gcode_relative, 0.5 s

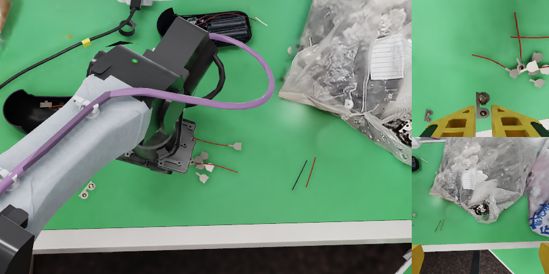R 277 -277 307, 46 -1 -89, -2 -100 0, 93. L 275 70 59, 6 3 -100, -30 -95 -5, 8. Camera 18 1 856, 33 0 -94, -3 -100 -1

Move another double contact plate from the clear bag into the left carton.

T2 G91 G1 X-17.8 Y97.3 Z-15.4 A-1.2 B0.1 C-29.8 S0.0
